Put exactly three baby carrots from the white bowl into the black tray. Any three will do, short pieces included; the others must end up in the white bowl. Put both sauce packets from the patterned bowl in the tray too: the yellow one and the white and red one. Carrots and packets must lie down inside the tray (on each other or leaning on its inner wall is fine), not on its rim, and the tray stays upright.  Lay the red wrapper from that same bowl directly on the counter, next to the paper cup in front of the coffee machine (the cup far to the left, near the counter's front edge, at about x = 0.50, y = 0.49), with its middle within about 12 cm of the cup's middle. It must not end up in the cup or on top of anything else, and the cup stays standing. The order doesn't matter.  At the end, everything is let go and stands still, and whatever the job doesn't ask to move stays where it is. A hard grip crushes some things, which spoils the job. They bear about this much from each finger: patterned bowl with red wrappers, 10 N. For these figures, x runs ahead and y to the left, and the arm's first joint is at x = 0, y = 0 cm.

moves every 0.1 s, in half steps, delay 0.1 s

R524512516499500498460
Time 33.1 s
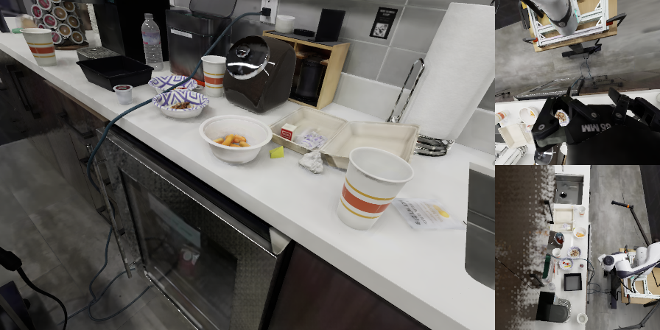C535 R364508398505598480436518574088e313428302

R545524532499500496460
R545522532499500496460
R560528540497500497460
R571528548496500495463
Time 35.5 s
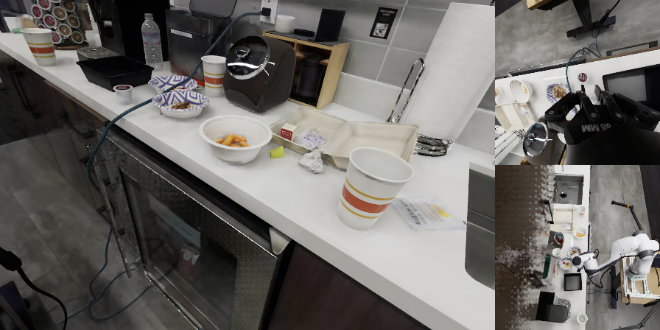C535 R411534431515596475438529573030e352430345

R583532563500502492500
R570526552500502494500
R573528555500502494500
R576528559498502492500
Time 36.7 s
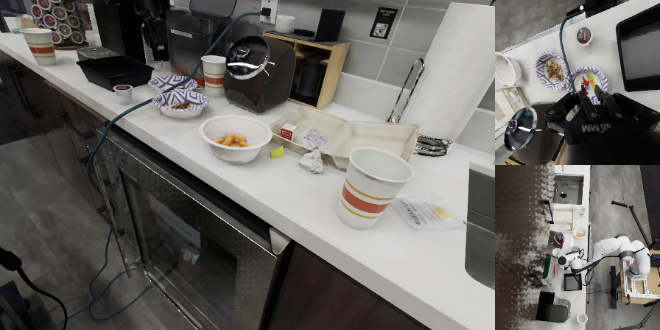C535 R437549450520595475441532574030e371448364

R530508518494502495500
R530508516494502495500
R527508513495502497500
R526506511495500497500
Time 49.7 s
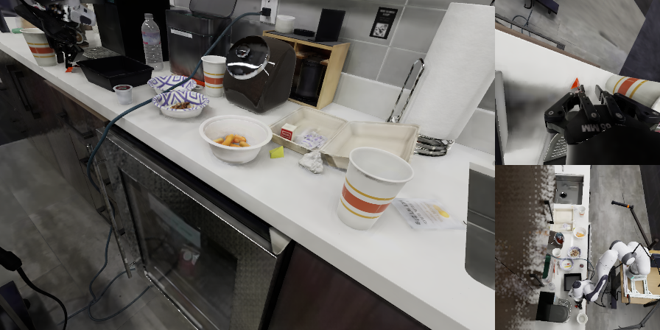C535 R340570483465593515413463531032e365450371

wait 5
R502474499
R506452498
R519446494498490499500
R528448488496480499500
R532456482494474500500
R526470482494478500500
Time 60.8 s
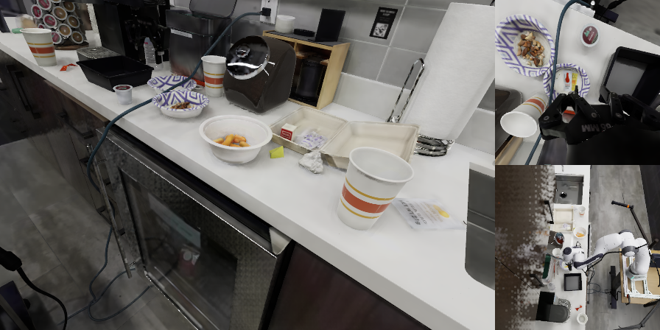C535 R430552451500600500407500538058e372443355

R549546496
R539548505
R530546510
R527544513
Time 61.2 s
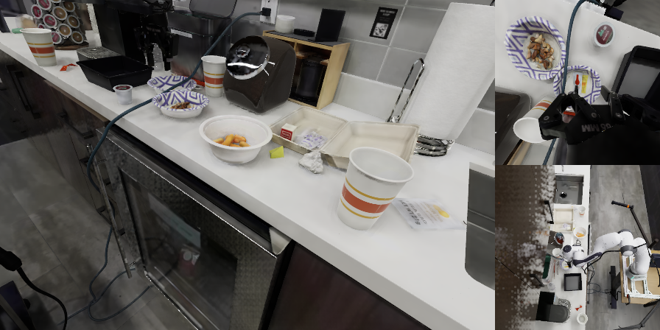C535 R437555447501600499408501540058e375444355

R524538512
R522536512
R522534512
R522534510
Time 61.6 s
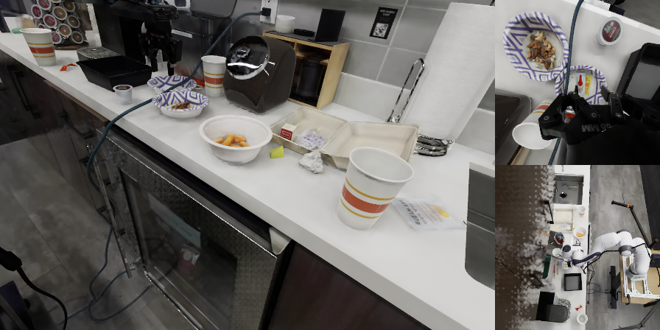C535 R439559447501600499409501541058e377446356

R520532511
R516528512
R512524513
R510522514
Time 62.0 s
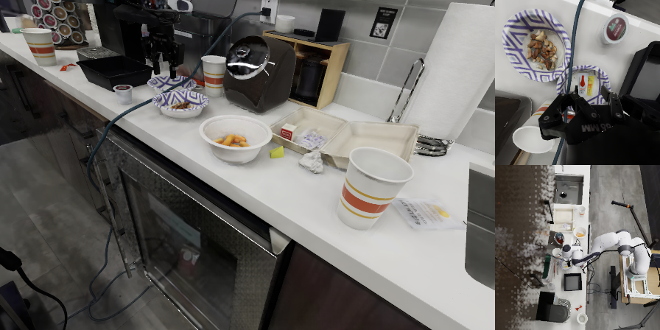C535 R441560447501600499409501541058e378447357

R510520514
R508518512
R505514509
R500506508
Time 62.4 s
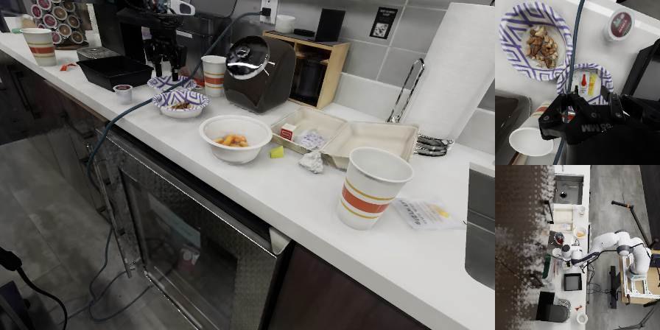C535 R442562448501600499408501540058e379449358

R499500504
R496496501
R495494497
R494496495
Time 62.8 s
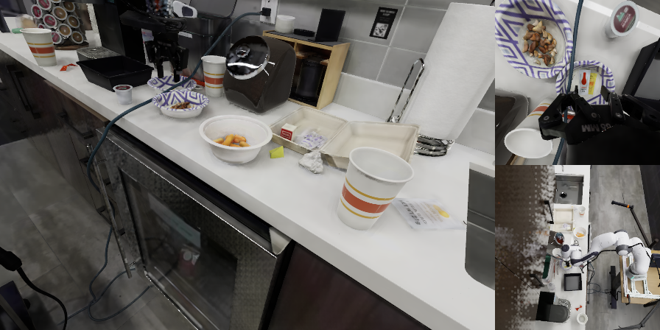C535 R442563449500600500408500539058e381450358

R496496493
R498498492
R498498492
R498498492
R496498493
R496498493
R495516491498502499500
R497534489498504499500
R497544490
R501550496
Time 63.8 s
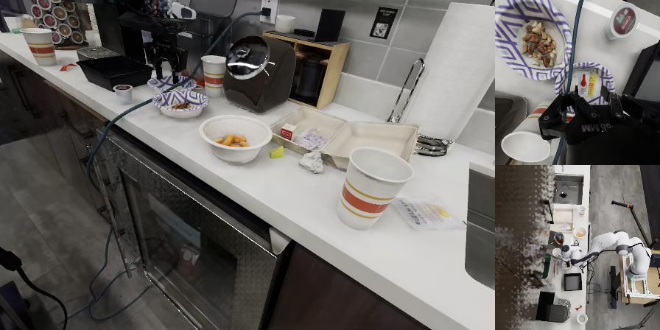C535 R441565448499600499408500539058e381450358

R506546505503504497500
R507544510505504496500
R508538512505504496500
R510532512503506495500
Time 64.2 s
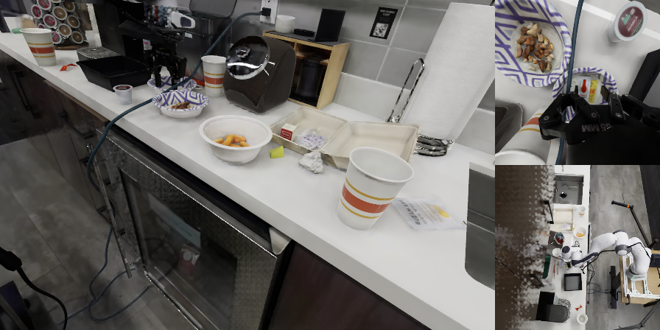C535 R441570446499600498408500539058e382451358

R510528512503506495500
R510524512503504495500
R508520514505504496500
R508516514505504496500
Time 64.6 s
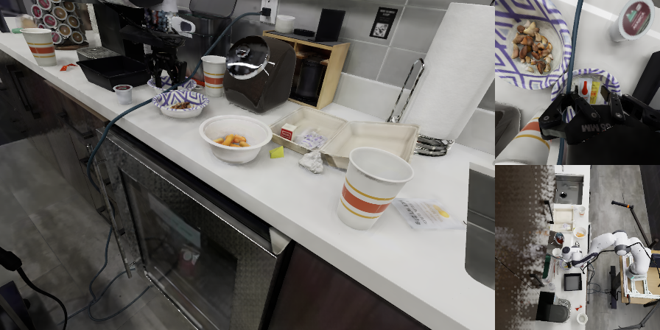C535 R441572446499600498408500539058e382452359

R508514514505504496500
R508514512503504497500
R508514512503504497500
R505514511
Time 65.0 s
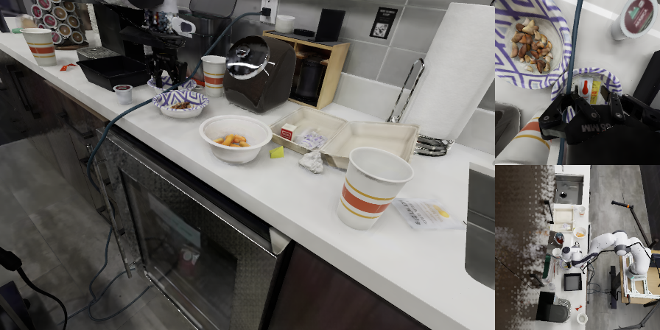C535 R441573446499600499408500540058e383453359

R503510510501502498488
R500504508501502498488
R499504504500502500490
R498506499
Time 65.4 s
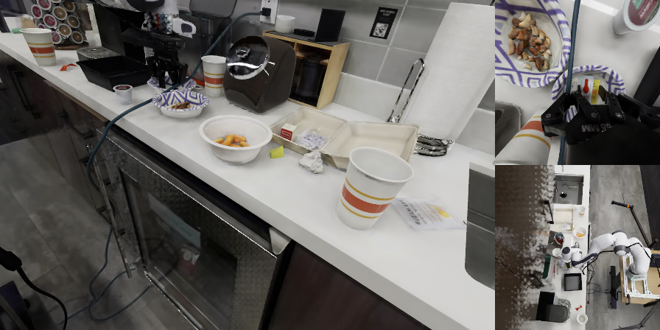C535 R442573448501600500409501541046e383453360

R499506496
R499506496
R499506496
R499506496
R499506496
R499506496
R499506496498500501483
R499506496498500501483
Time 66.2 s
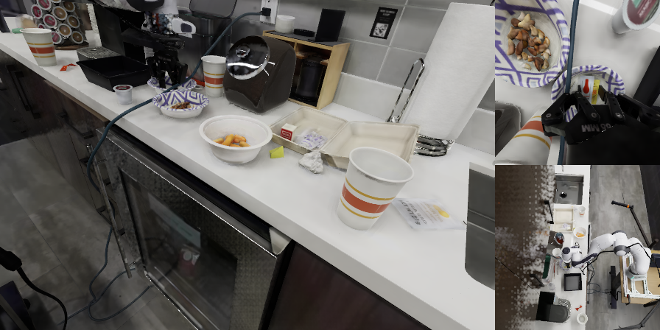C535 R442573448501600500409501541043e382453360

R499506496498500501485
R498508494498500501494
R498510492
R498510492
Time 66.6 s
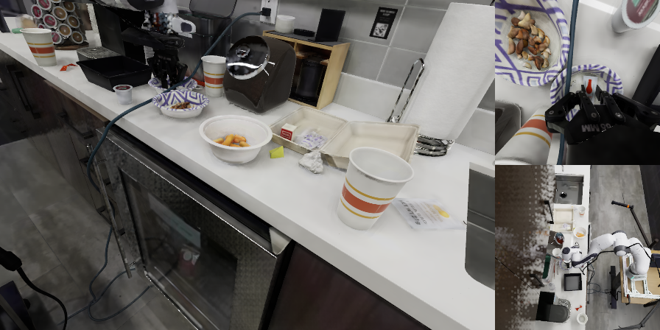C535 R442573449501600500409501541029e382453360

R498510492
R498510492
R498510492
R498510492
R498510492
R498488492
R498466492
R498434492
R498402492
R496374493
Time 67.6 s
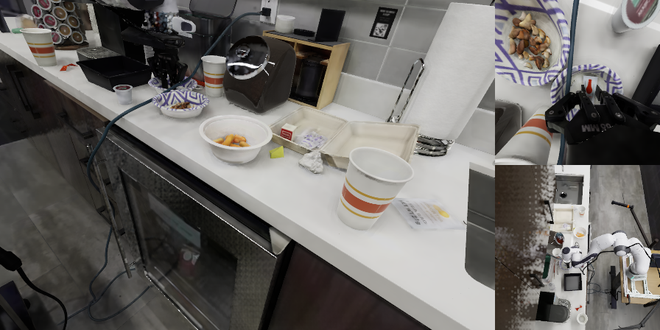C535 R443571448502600500409502542029e381452359

R492358494
R486386494
R484420494499496504500
R482452495500494506500
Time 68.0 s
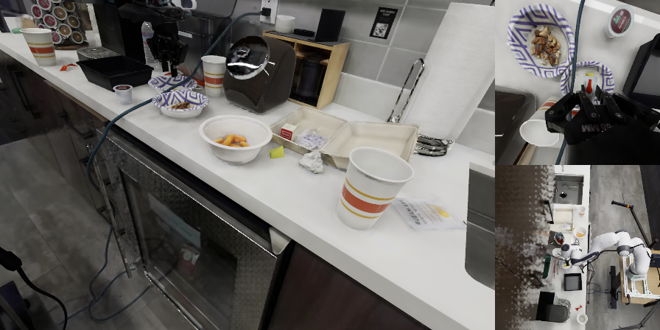C535 R444558448503600499410503543029e378448358

R484470496500494506500
R484476496500494506500
R485476498502496506500
R489474497501496504500
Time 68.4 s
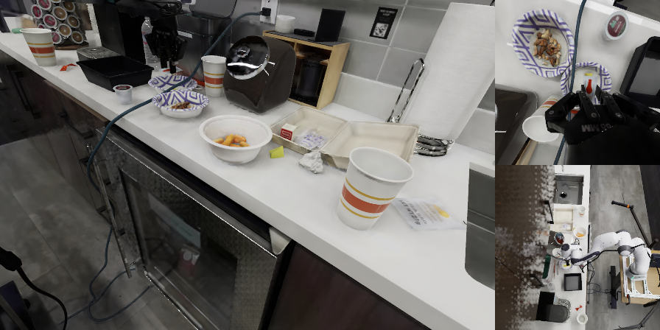C535 R443556448502600499409503542029e378447357

R493476498
R497482497
R499492496
hold
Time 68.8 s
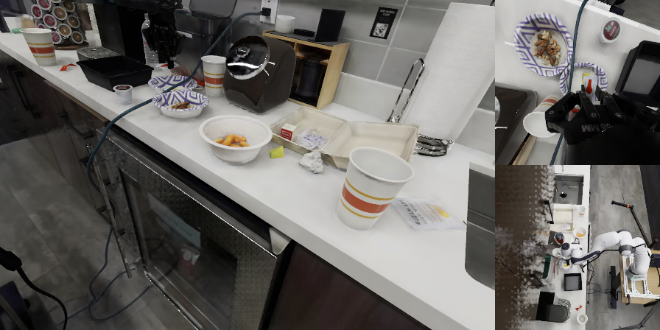C535 R442553448501600499409501541029e377446356

R499506498
R500508500
R498506501
R500506500
R501504502
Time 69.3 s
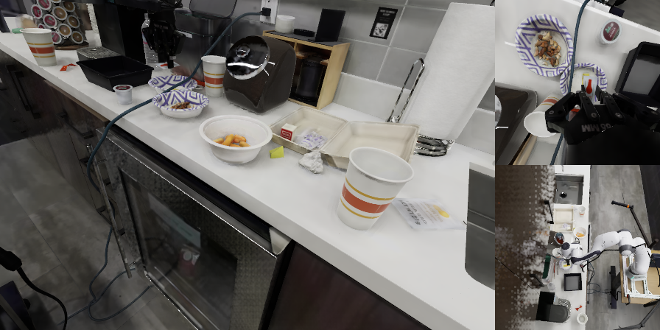C535 R442553448501600499409501541029e377445356

R501504502
R501502504
R503502503
R503502503
R478502511500504500500
R451500519
R425500527502508499500
R409496531502510499500
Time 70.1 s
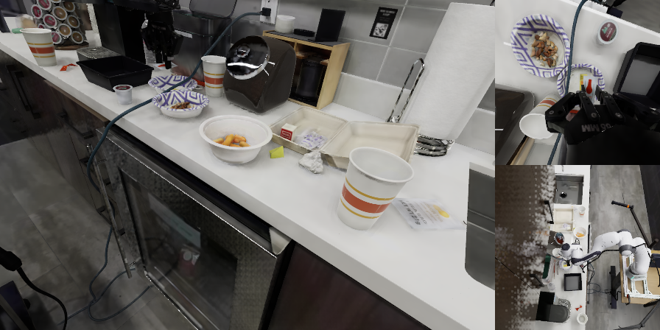C535 R438553449500600499409500541029e376445356

R408492528501512498500
R409488525501512496500
R409486523501512496500
R412488520501512496500
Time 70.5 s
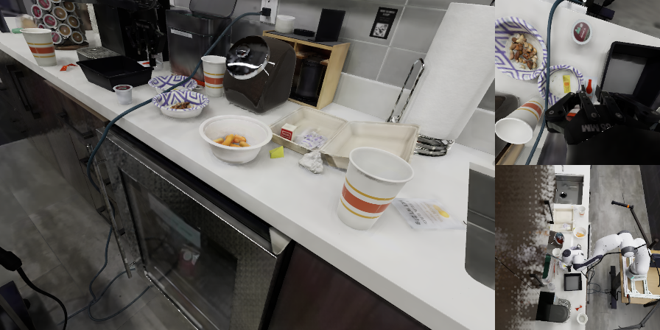C535 R425554454499600499410499544029e372443357

R410488521503514495500
R410490521503514495500
R412490520503514497500
R412492520501512498500
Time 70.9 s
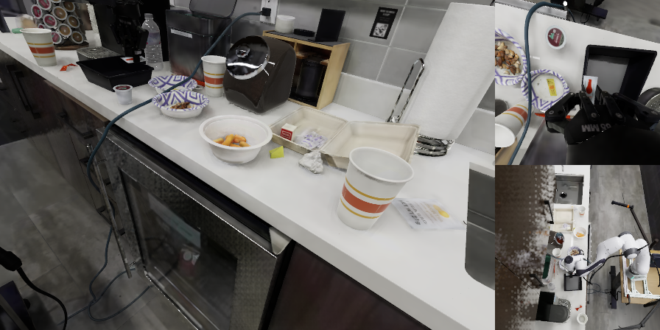C535 R411554458499600499412500548029e367441358

R411496523501512498500
R417500523503512495500
R434526518503510495500
R455546511503508495500
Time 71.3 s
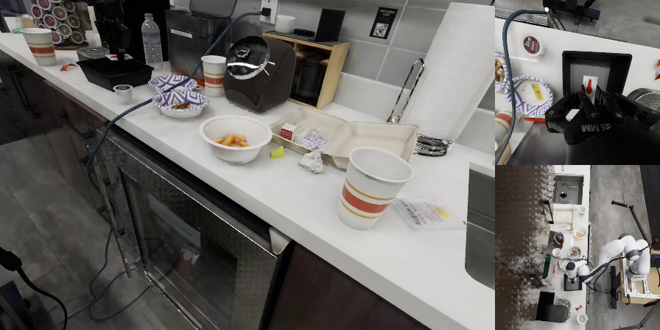C535 R397554462498600499414499551029e364440359

R476558503503506495500
R490556503501506496500
R502552506500504494500
R509546508500504494500
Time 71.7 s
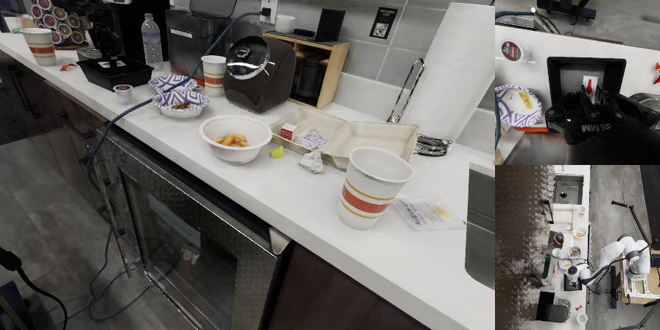C535 R391561462497600499415498553029e363441361

R509538510502502493500
R511532507502502493500
R511528507502502493500
R511524507502502493500
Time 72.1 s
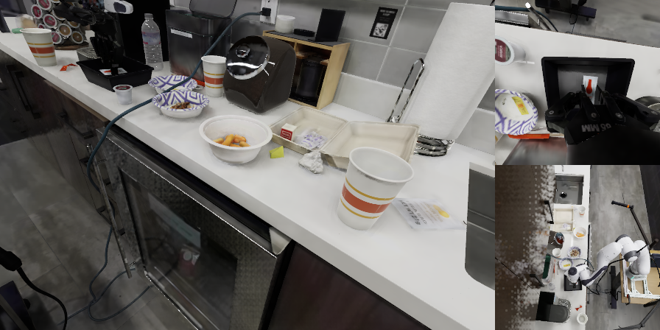C535 R391567463497600499416498554029e365443363

R509524508502502491500
R508524506500502492500
R508520506500502492500
R509514508500502494511
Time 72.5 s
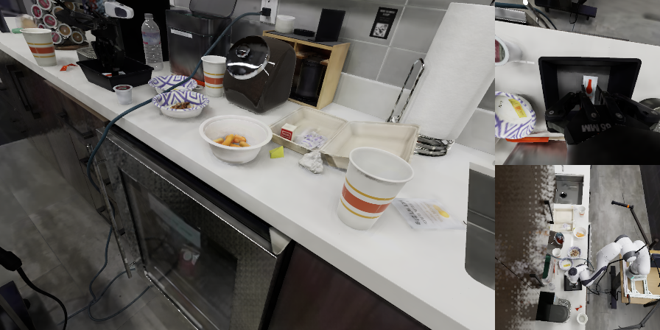C535 R391569463497600499416498554029e366444363

R509508508502502493511
R511506507502502493510
R511504507502502493500
R511504507502502493500
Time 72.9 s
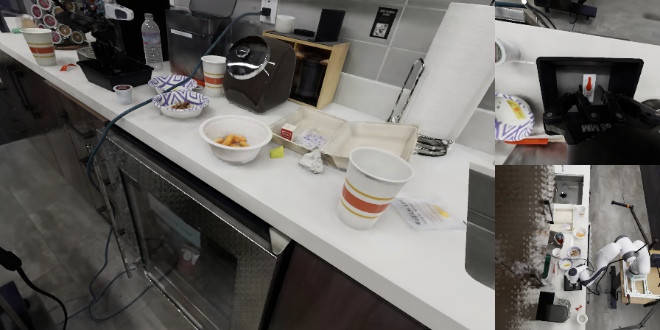C535 R391570463497600499416498554040e366444364

R508504506500502494500
R503504503
hold
hold
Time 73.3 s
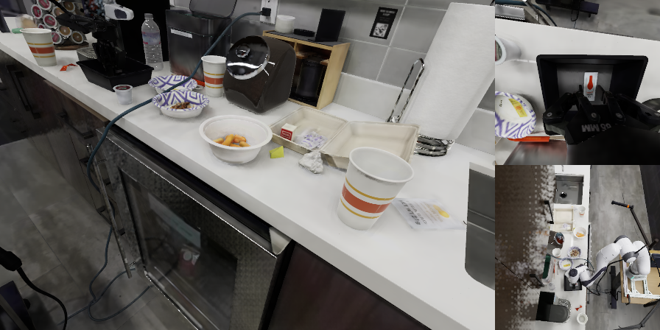C535 R392571463500600499416500554040e365445365

hold
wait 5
R501464502
R501428502500498500500
R517392495501494502494
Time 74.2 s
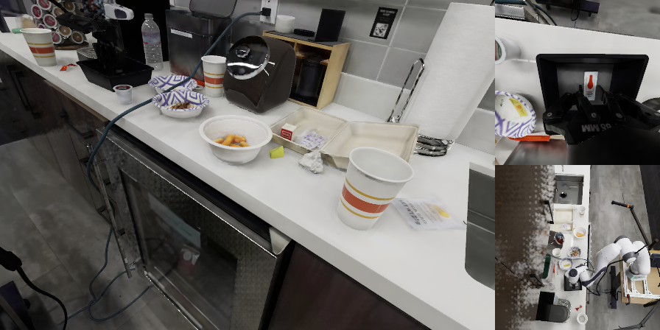C535 R393570464501600500416501555040e365444364

R528368481499492502494
R549392469497490505495
R567426459495490506500
R575464457496490507500
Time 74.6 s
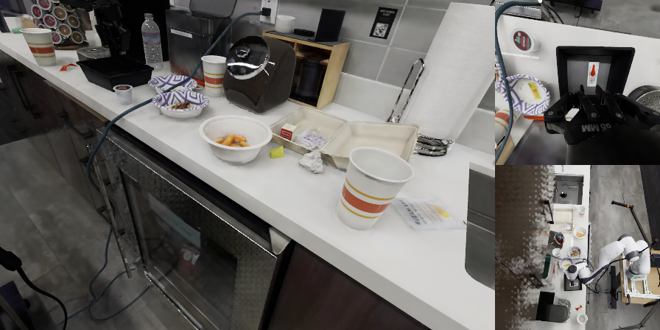C535 R400555464504600502415502553034e363440360

R580488459496490507500
R581498463497490509500
R580500468497490509500
R553500480497492509500
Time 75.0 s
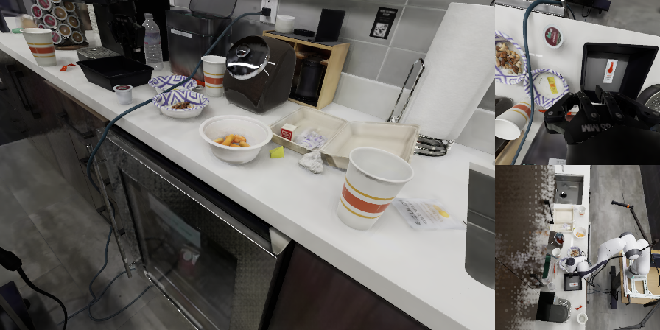C535 R414552459505600501414503550034e366440357

R553500482497492509500
R557500483497490509500
R571498479497490509500
R582506475497490509500
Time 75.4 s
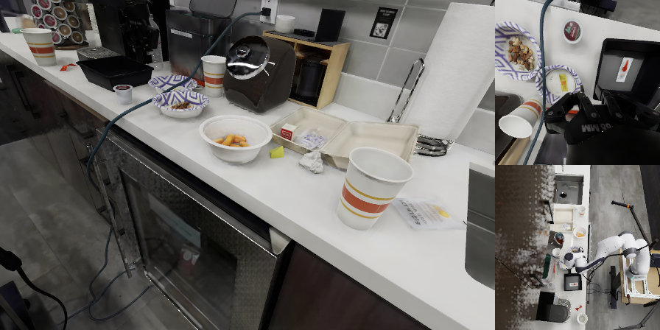C535 R424553455505600501412504548034e369442357

R580512476499490511500
R571518481499490511500
R554516486499492511500
R533522492498492509500
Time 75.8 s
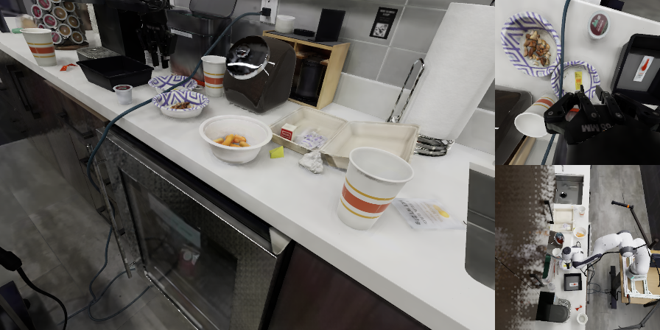C535 R437555451504600500411504545034e374445357

R516526497498492509500
R506528498498492509500
R504526499498494507500
R506520498500494506500
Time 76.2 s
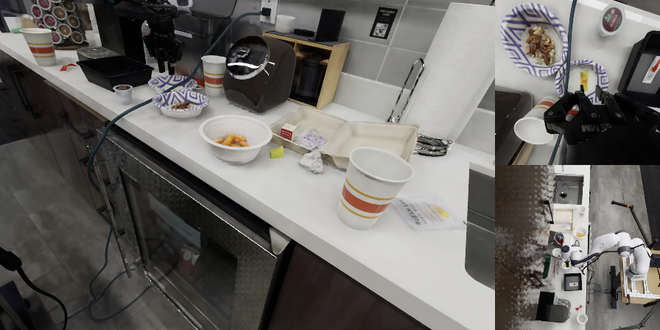C535 R441559451502600500410502543034e378448358

R508518500499494504500
R508516500501494504500
R511516501501494504500
R511516501501494504500
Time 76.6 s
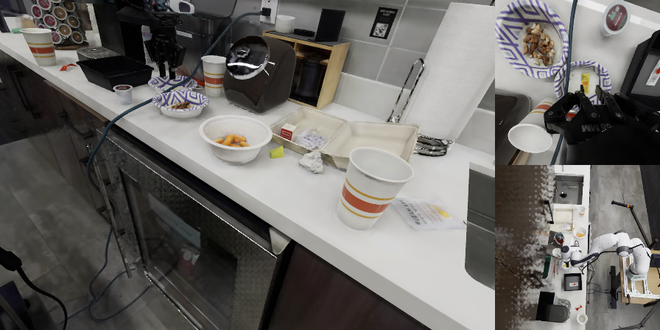C535 R441562450502600499410502543034e379449359

R509510503501494504500
R507506504
R507502504
R505498503
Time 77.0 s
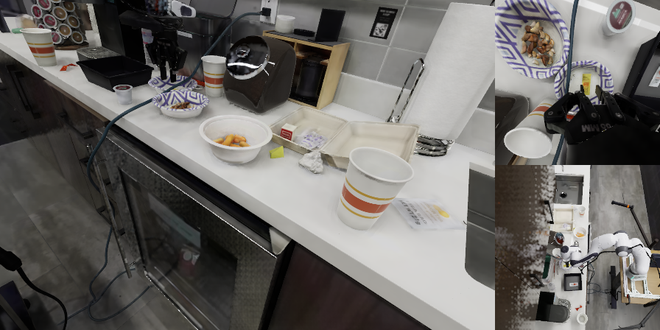C535 R442564450501600499409501542034e380450360

R504498501
hold
hold
hold
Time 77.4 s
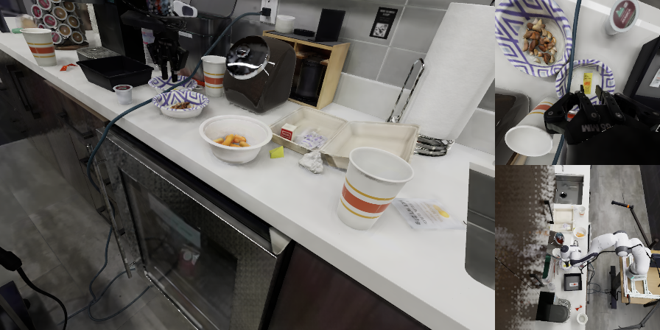C535 R443563450501600499409501541034e380451360

R494500502
R492498502
R492498502
R494498500
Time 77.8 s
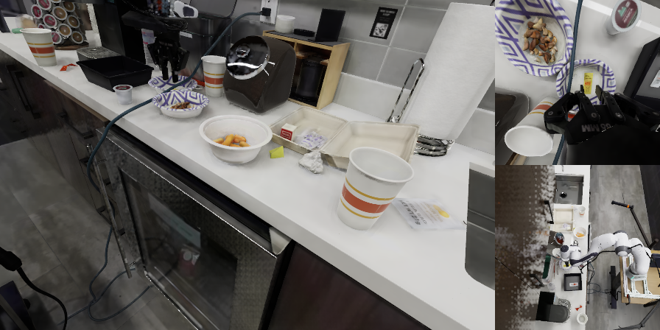C535 R443564450501600500408501540034e380451360

R496498499
hold
hold
hold
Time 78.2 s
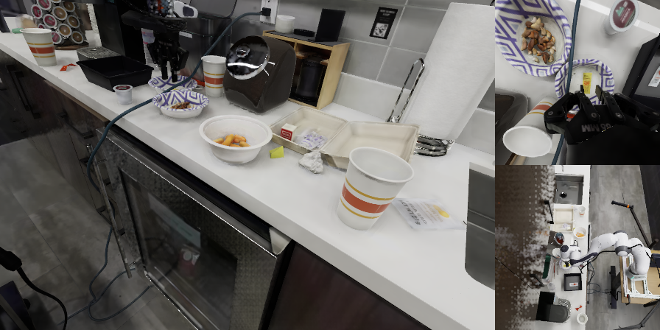C535 R443564451500600500409500540034e380451360

hold
hold
R500516500499502498500
R500532500
R500544500
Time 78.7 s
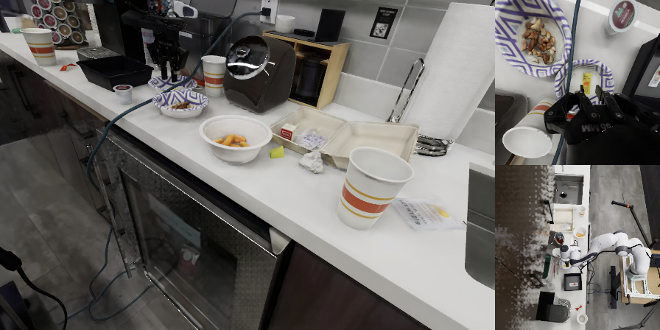C535 R442564450499600499409500541034e381451360

R502550501
R505544503503504495500
R510538505502504493500
R512530505502504491500
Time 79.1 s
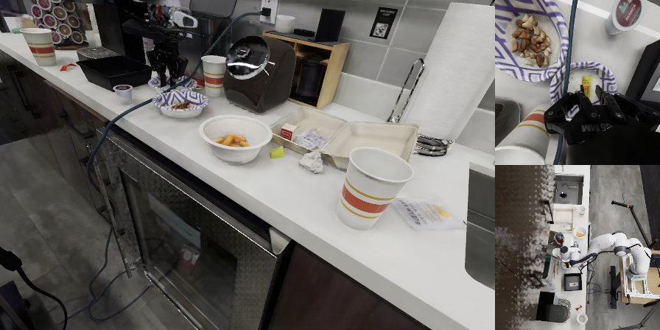C535 R441570450497600498409498541034e382453361

R511524503502504491500
R513520502502504491500
R513518502502504491500
R513514502501502489500
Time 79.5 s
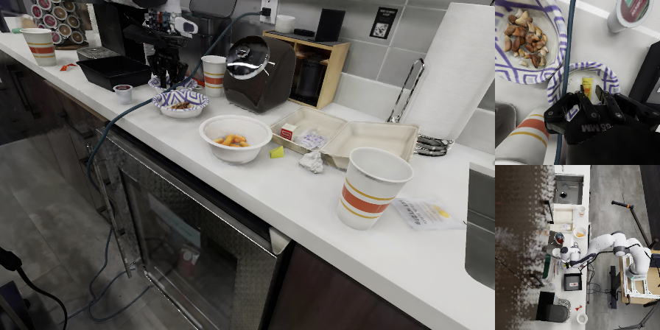C535 R441573450497600499409497541034e383455361

R513512502501502489500
R513510502501502489500
R513510502501502489500
R511510503501502489500
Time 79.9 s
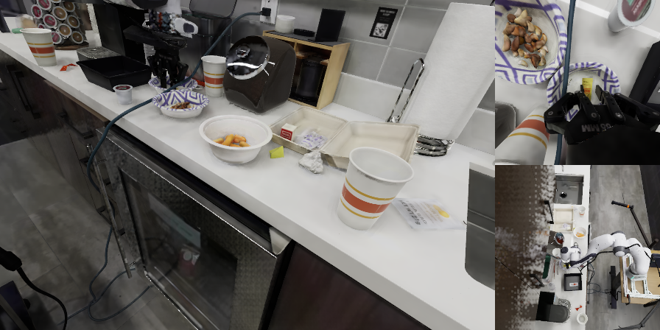C535 R441573450497600499409498541034e383455362

R508510500500502492500
R501510498499502496489
R499508496499502498489
R496510495499502498491
